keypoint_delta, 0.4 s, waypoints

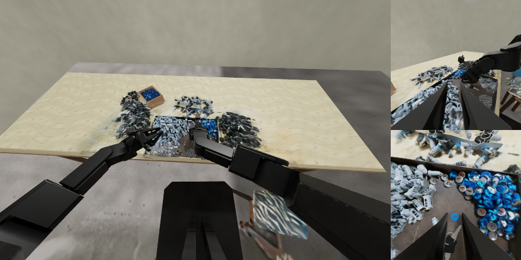R 14 588 320, -3 82 57, 100 -1 6, 26. L -171 452 253, 81 -1 58, 58 1 -81, 23. Base. Camera 614, 0 87 50, 100 0 0

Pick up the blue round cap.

R499510500496500500505500500 L500500500502500497497500504 B500500500
